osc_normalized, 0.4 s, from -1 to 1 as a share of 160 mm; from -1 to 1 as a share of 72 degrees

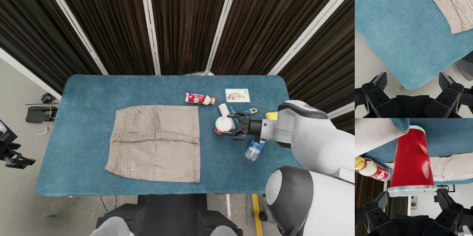R 536 -247 121, 19 89 -42, -98 22 1, 85. L 300 553 277, 0 0 -100, -54 -84 0, 85. Camera 264 -6 884, 35 1 -94, 8 -100 2

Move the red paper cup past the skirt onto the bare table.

[0.007, 0.029, -0.016, -0.004, -0.003, -0.002, -1.00, 0.000, 0.000, 0.000, 0.000, 0.000, 0.000, -1.00]
